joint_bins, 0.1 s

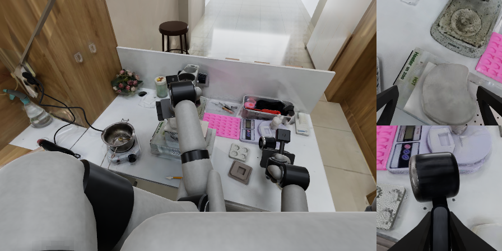R joints 33 -2 7 -131 -7 49 -2, 478 -256 79, 75 -17 -64, -22 -97 0, 19. L joints 11 -34 -11 -116 -39 78 1, 586 110 204, 60 13 -79, 21 -98 0, 89. Torso joints 720. Base. Camera 62 58 679, 69 1 -72, 0 -100 -1

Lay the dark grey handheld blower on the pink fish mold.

126 128 126 130 127 129 128 0 128 128 128 128 128 128 128 255 128 128 128 128
